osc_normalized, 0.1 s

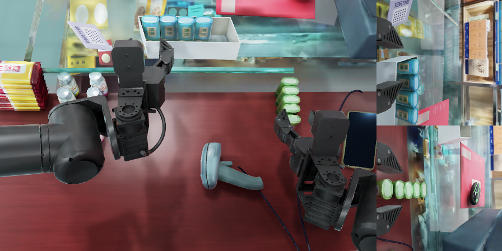R 468 -260 115, 81 -5 -58, -6 -100 0, 55. L 593 68 199, 90 1 -44, 2 -100 0, 56. Camera 149 2 868, 37 -3 -93, -1 -100 2

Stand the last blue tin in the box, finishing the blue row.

[0.000, 0.000, 0.000, 0.000, 0.000, 0.000, -0.03, -0.027, 0.058, -0.047, -0.005, -0.035, -0.001, -0.05]
